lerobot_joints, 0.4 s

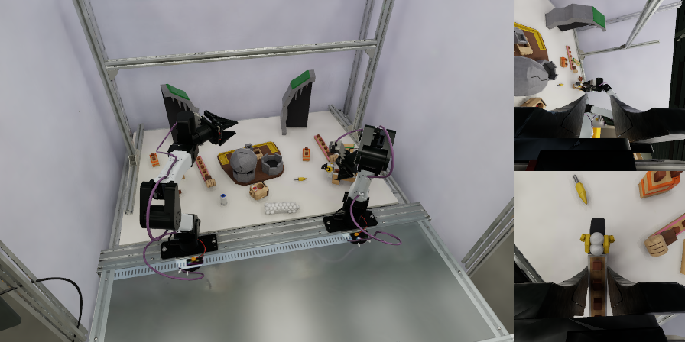R joints -31 75 40 -54 -40 -92, 209 -337 55, 35 55 -76, 87 -49 5, 31. L joints -15 56 44 8 38 -77, 269 99 315, 61 -79 -7, -11 -17 98, 47. Camera -687 178 999, 72 -13 -69, -18 -98 0
{"right_j1.pos": -31.2, "right_j2.pos": 74.9, "right_j3.pos": 40.2, "right_j4.pos": -53.6, "right_j5.pos": -39.9, "right_j6.pos": -92.0, "right_grip.pos": 37, "left_j1.pos": -15.2, "left_j2.pos": 55.5, "left_j3.pos": 43.9, "left_j4.pos": 7.7, "left_j5.pos": 37.8, "left_j6.pos": -76.6, "left_grip.pos": 55}

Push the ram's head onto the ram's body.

{"right_j1.pos": -31.5, "right_j2.pos": 76.9, "right_j3.pos": 40.2, "right_j4.pos": -55.1, "right_j5.pos": -42.3, "right_j6.pos": -92.1, "right_grip.pos": 0, "left_j1.pos": -15.2, "left_j2.pos": 55.5, "left_j3.pos": 43.9, "left_j4.pos": 7.7, "left_j5.pos": 37.8, "left_j6.pos": -76.6, "left_grip.pos": 56}
